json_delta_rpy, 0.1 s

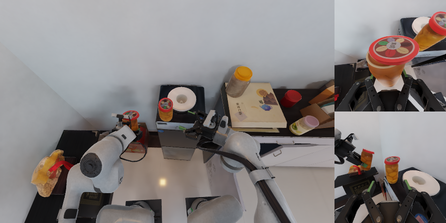R 418 -93 640, 54 83 -14, 84 -54 1, 86. L 390 176 612, 66 -10 -75, -16 -99 0, 75. Camera 75 -20 1305, 51 1 -86, -4 -100 -4

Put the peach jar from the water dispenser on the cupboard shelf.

{"right": {"position": {"x": 0.1, "y": 0.2, "z": 0.4}}, "left": {"grip": 0.40}}
